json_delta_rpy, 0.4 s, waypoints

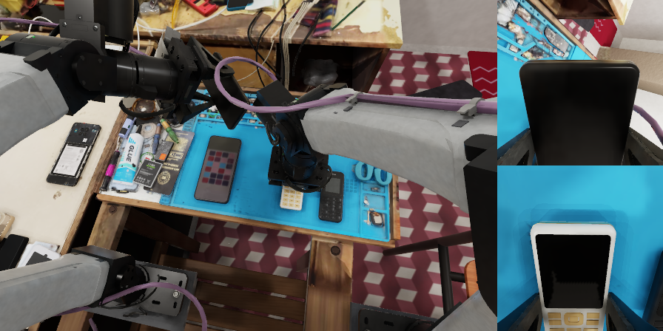R 246 -19 28, 1 1 -100, 0 -100 -1, 43. L 332 130 203, 46 -62 -64, 37 -52 77, 62. Camera 51 -2 560, 37 14 -92, 17 -98 -8

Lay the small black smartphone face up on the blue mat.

{"right": {"position": {"x": -8.9, "y": -5.6, "z": -7.4}, "rotation": {"roll": -1.3, "pitch": 1.2, "yaw": -0.3}, "grip": 0.34}, "left": {"position": {"x": 2.9, "y": -1.5, "z": 10.9}, "rotation": {"roll": -1.1, "pitch": -2.6, "yaw": -0.3}, "grip": 0.53}}
